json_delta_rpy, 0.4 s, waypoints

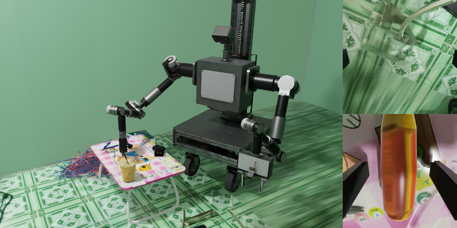R 644 -327 22, 1 -1 -100, 68 73 0, 49. L 545 418 71, 4 0 -100, 0 -100 0, 82. Base. Camera 1753 859 882, -75 -57 -34, -60 80 0

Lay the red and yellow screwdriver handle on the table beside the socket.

{"right": {"position": {"x": -0.3, "y": 0.1, "z": -3.1}, "rotation": {"roll": 0.0, "pitch": 0.1, "yaw": 0.0}}, "left": {"position": {"x": 0.0, "y": 0.2, "z": 0.1}, "rotation": {"roll": 0.0, "pitch": 0.0, "yaw": 0.1}}}
